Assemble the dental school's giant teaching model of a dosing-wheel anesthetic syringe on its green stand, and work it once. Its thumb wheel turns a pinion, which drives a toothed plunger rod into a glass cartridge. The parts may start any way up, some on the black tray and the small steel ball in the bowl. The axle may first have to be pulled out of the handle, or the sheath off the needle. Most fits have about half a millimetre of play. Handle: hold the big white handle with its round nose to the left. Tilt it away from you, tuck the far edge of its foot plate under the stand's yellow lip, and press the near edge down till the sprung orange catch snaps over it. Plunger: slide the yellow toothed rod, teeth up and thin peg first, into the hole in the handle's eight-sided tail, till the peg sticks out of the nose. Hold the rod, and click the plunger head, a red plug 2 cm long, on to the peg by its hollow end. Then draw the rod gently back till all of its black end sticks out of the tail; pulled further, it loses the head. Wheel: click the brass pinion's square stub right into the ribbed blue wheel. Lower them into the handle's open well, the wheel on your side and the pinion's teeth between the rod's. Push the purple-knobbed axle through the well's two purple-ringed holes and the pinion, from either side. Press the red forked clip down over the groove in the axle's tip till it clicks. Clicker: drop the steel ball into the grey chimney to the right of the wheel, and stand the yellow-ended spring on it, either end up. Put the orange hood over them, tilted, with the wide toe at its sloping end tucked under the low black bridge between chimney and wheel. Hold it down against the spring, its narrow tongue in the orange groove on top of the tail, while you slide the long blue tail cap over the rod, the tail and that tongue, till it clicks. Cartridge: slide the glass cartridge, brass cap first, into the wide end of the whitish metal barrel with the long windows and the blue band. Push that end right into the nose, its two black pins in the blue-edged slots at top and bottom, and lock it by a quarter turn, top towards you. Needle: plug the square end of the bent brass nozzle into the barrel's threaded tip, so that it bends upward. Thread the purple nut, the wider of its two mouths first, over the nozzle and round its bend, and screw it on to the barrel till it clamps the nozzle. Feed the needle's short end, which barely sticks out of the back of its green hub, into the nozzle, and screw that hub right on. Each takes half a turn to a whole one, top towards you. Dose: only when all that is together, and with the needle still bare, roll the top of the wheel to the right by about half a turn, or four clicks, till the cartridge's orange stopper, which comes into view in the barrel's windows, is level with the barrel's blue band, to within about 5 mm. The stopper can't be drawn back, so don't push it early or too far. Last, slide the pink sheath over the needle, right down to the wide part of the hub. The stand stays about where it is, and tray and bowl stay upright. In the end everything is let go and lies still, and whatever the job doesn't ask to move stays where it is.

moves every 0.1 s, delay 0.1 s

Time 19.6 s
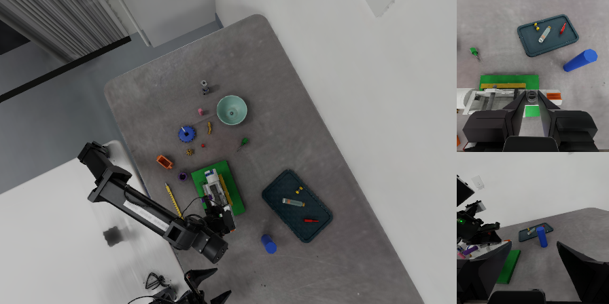C584 R496689170585513551547527416087 L500700219549586514535495406020

L498503508504499501490
L499502507504499500490
L499500507504498500490
L499499507503498500490
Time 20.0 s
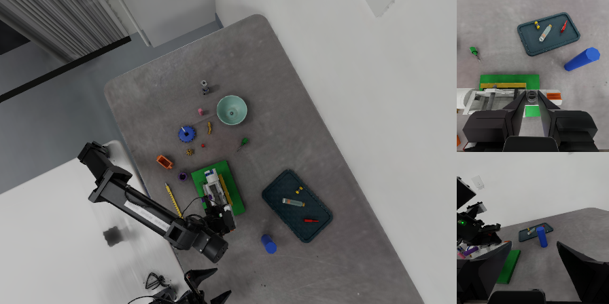C584 R496689170585513551547527416087 L500701219548586514535495406020

L499499507504498500490
L499500507504499500490
L499500508504499500490
L499501507504499500490
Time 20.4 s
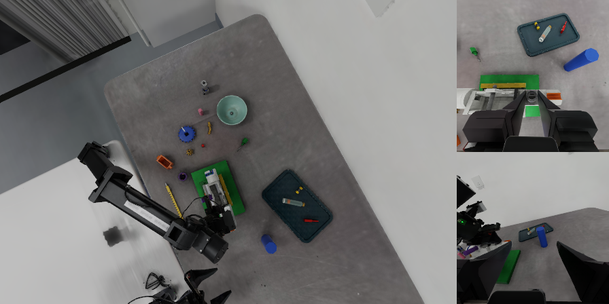C584 R496689170585513551547527416087 L500701219548586514535495406020

L499499507504498500490
L499499507503498500490
L499500508504498500490
L498501508504499500490
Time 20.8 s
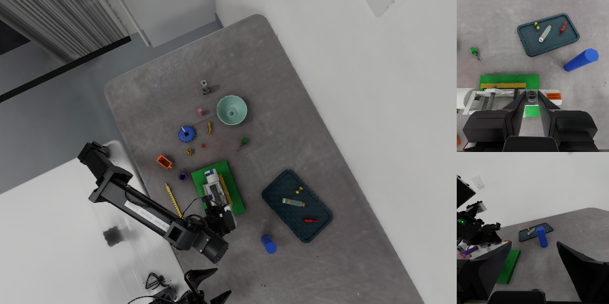C584 R496689170585513551547527416087 L500701219549586514535495406020

L498500508504499500490
L499499507504499500490
L500496507503498499490
L499497507503498499490
